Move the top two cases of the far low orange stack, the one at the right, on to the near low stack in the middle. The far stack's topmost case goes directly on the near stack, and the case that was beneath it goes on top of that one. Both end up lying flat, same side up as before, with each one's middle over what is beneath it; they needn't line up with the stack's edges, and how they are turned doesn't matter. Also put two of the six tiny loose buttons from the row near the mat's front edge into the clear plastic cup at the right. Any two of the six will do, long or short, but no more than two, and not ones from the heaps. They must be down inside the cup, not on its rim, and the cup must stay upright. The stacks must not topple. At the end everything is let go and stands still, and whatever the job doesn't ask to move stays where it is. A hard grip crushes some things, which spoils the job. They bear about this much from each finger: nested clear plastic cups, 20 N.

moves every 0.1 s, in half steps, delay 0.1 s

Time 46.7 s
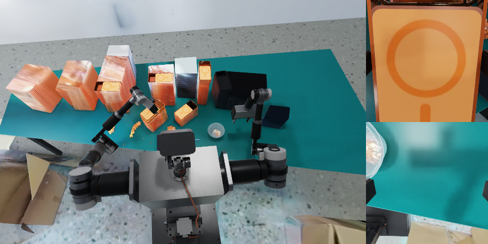C563 R587806399498600500600502508082e602802350 L444807427517597517572500431078e374779363

L500506500
L500506500
L500506500
L500506500
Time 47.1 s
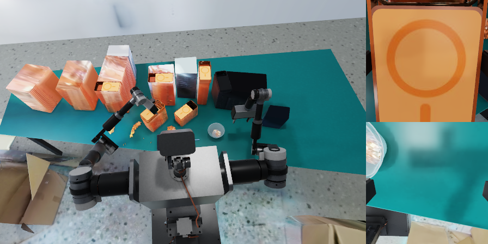C563 R587806399498600500600502508082e602802350 L444808427517597517572500431078e374780363

L500506500
L500506500
L498506500
L500506500
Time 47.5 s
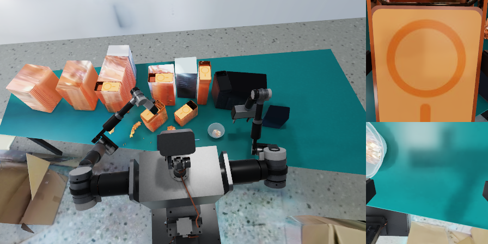C563 R587806399498600500600502508082e602802350 L444809427517597517572500431078e373780363

L500506500
L500504500
hold
hold
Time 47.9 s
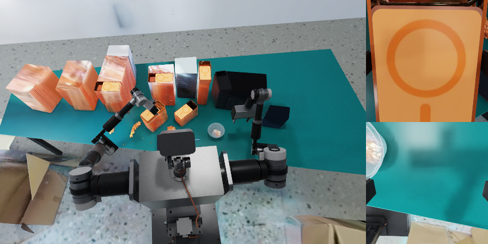C563 R587806399498600500600502508082e602802350 L444810427517597517572500431078e373780362

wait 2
L500500500500500500514
L500500500500500500505
L500488500
L500476500
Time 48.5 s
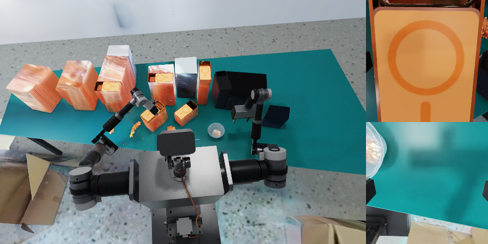C563 R587806399498600500600502508082e602802350 L444810427517597517572500431082e373780362

L500472502
L500474502
L500486500
L500496500
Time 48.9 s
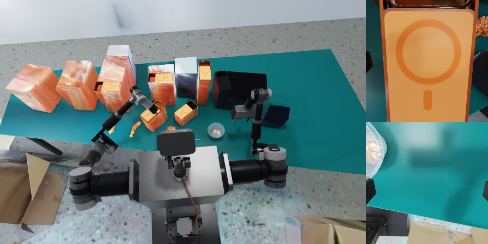C563 R587806399498600500600502508082e602802350 L443806426516597517572500430082e374779364

hold
hold
L494468496e499488510
L481410487e498466524
L477396486e498460528
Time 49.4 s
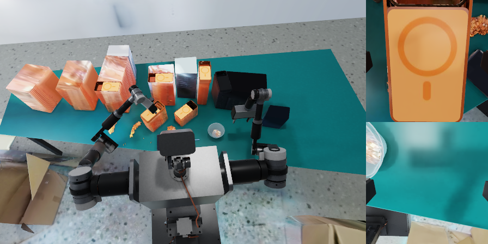C563 R587806399498600500600502508082e602802350 L442801425516597516572500431082e373777365

L488444495e499478514
L498486500
hold
hold
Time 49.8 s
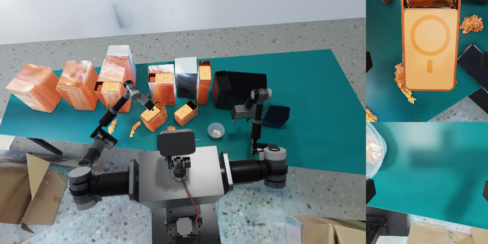C563 R587806399498600500600502508082e602802350 L440791424517597517572500431082e373773368

hold
hold
hold
hold
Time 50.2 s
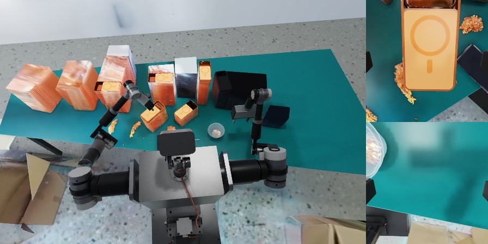C563 R587806399498600500600502508082e602802350 L440791424517597517572500431082e373773368

hold
hold
hold
hold
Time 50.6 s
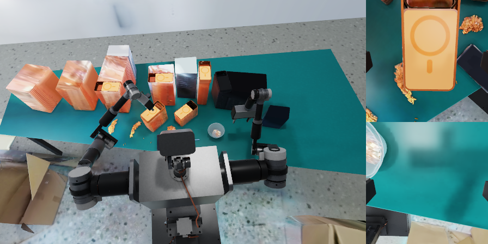C563 R587806399498600500600502508082e602802350 L440791424517597517572500431082e373773368

hold
hold
hold
hold
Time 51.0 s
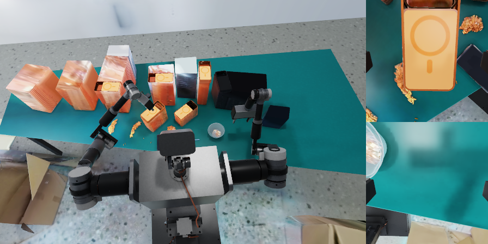C563 R587806399498600500600502508082e602802350 L440791424517597517572500431082e373773368

done
